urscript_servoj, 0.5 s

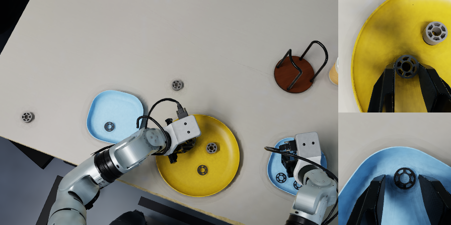R joints -47 -36 10 35 0 43 47, 396 -195 16, 54 34 -77, 53 -85 0, 37. L joints -40 25 -28 -8 -19 69 -20, 321 44 23, 43 -47 -77, -72 -69 1, 25. Camera 89 -7 1017, 27 12 -96, 41 -91 0
servoj([-0.8134, -0.6219, 0.1683, 0.6118, -0.0007, 0.7587, 0.8155]) # right
rq_move(141) # right
servoj([-0.6940, 0.4379, -0.4803, -0.1333, -0.3399, 1.2127, -0.3520]) # left
rq_move(176) # left

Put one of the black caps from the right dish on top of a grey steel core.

rq_move(204) # right
rq_move(137) # left
